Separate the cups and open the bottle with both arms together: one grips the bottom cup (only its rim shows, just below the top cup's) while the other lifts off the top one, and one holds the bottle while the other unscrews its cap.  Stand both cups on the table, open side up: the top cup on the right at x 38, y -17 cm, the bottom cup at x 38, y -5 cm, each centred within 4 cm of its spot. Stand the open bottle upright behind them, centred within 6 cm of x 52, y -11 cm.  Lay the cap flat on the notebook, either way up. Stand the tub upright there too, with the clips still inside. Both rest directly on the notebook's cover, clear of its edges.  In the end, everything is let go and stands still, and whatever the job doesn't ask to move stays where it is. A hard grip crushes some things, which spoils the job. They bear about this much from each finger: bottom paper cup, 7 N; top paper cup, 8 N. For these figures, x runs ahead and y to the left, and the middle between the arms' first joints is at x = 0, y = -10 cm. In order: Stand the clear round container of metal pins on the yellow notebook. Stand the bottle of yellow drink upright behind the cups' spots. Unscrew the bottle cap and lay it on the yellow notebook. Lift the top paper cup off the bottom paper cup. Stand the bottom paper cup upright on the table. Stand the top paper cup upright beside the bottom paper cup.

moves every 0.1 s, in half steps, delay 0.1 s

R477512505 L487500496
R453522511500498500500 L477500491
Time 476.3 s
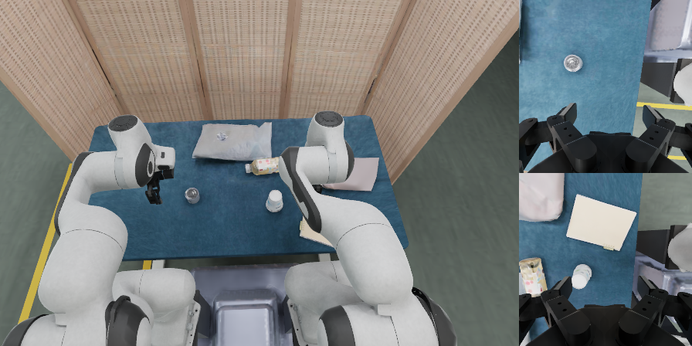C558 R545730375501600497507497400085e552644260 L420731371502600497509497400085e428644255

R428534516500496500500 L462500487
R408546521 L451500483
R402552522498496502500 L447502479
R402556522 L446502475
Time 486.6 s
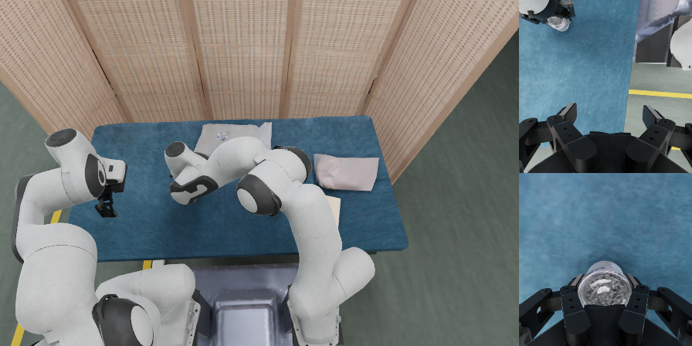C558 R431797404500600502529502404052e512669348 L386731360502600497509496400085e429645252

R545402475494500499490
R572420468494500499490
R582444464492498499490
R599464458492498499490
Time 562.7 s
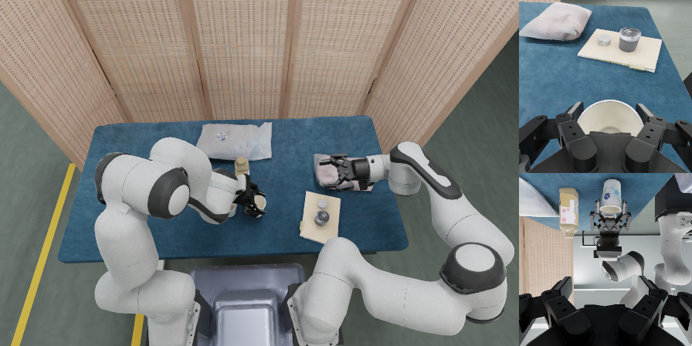C558 R557740393402518497503499400085e622680286 L509789387576565500503497400068e437649333

L506506511505498503500
L505506507
L503504504
hold
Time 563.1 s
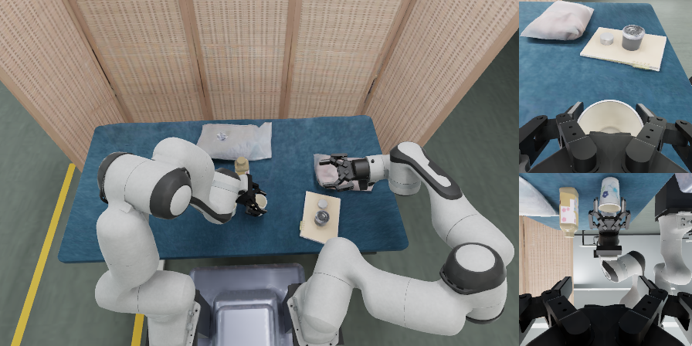C558 R557740393402517497503500400085e622680286 L510790388574567502503500400068e438650333

hold
hold
hold
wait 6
L500496500500500500516
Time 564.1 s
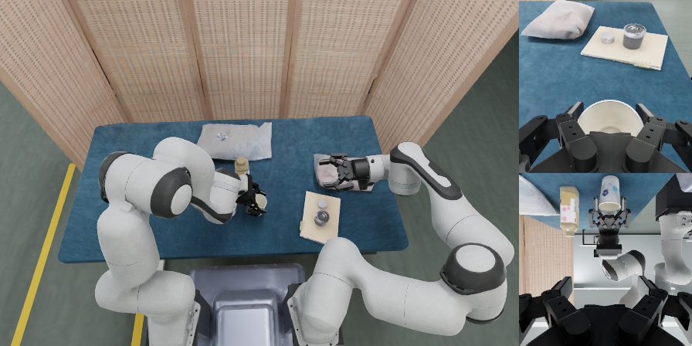C558 R557740394401517497503500400085e623680286 L509790388574567503504500400068e438650334

L500496500500500500516
L500496500500500500513
hold
hold
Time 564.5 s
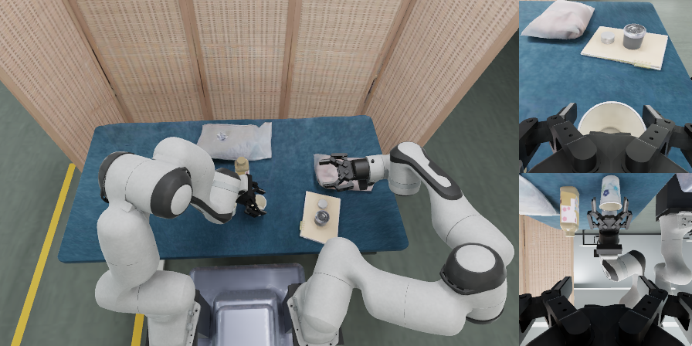C558 R557740394402517497503500400085e623680286 L509790388574567503504500400085e438650334

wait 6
L494484497
L487468496
L477444495
L466424491
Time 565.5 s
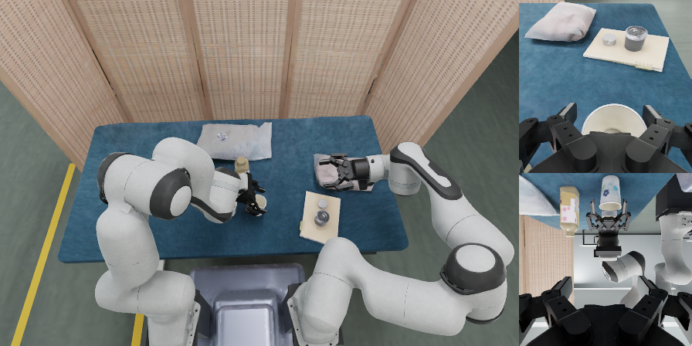C558 R557740394402517497503500400085e623680286 L509787390574567504504501400085e437648330

L440414486
L415412482
L398424478
L389438475
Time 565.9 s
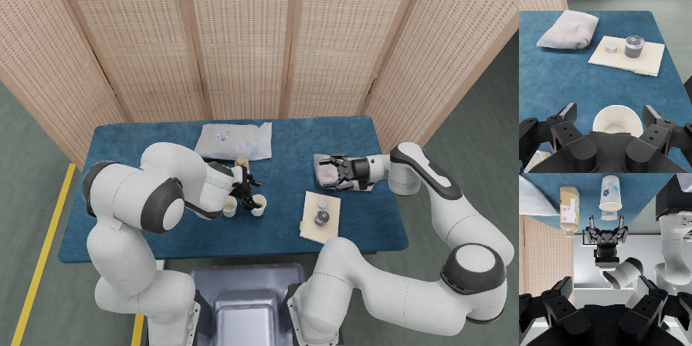C558 R557740394402517497503500400085e623680286 L501775391574567504504502400085e435643320

L393448475
L424466474
L428468476
L428466476
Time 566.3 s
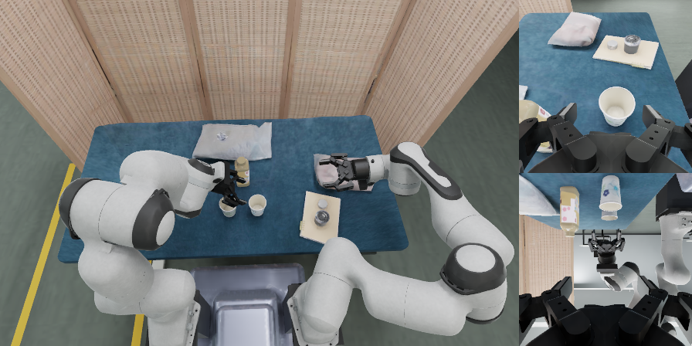C558 R557740394402517497503500400085e623680286 L488769390574567505505502400085e432639310

L420464477
L433468481
L439470480
L449474479
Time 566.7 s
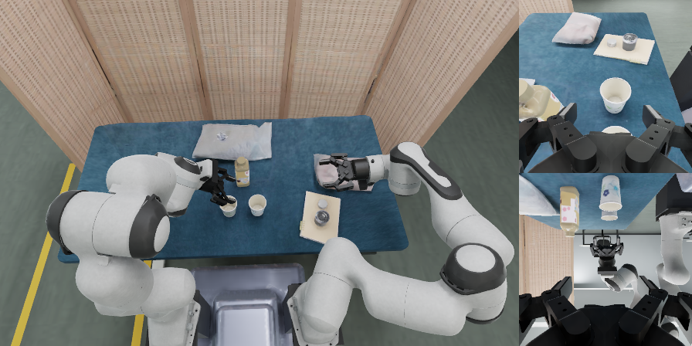C558 R557740394402517497503500400085e623680286 L479765390574567505505502400085e430638305

L455478480
L457480482
L463484483
L469486482
